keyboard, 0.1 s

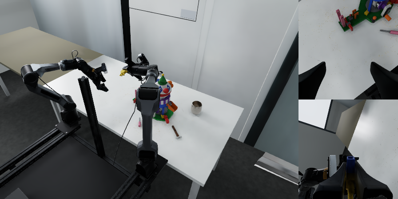R -135 617 1037, -73 32 61, 45 89 7, 13. L -279 737 1044, 46 85 26, 31 12 -94, 86. Camera 948, 0 63 77, 100 -1 0

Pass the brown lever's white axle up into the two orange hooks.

R> d7 r7 s4 e2 j1 x13 L> d2 r2 w3 q2 l2 x1
